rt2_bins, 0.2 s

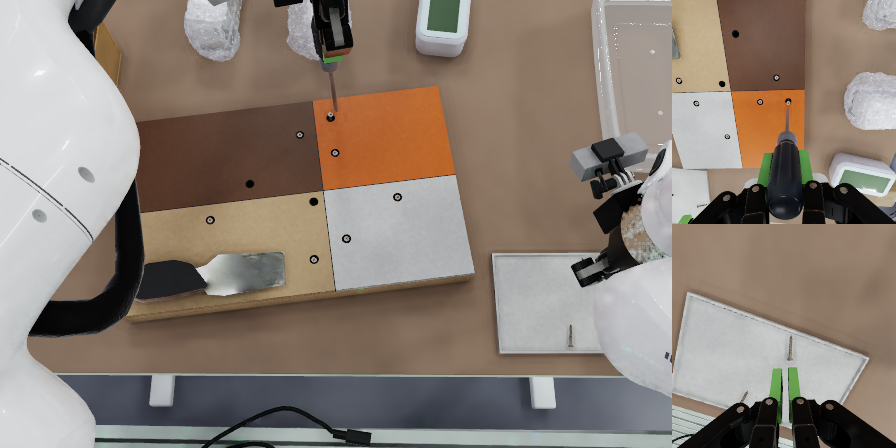R 382 -297 55, 5 3 -100, 39 -92 0, 9. L 600 31 216, 0 0 -100, 98 20 0, 27. Camera 153 0 856, 34 3 -94, 1 -100 -3

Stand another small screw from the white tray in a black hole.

0 128 127 122 125 137 113 229 128 128 128 128 128 128 255
